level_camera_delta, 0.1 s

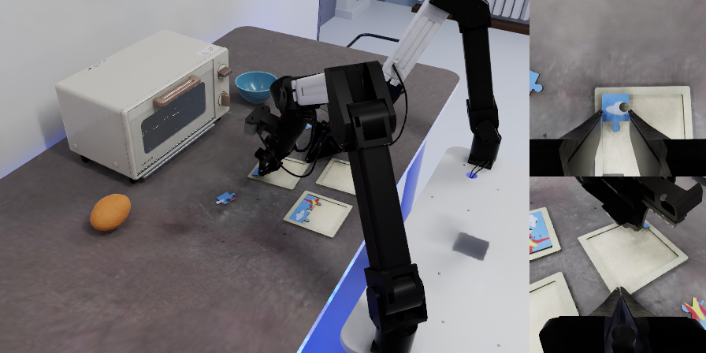R 107 743 1044, -68 58 -45, -55 0 83, 0. L 4 734 995, -37 91 18, 43 -1 90, 28. Camera 758, 0 61 80, 100 0 0

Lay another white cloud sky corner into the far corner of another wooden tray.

R505509503501502496500 L498503498499501499489
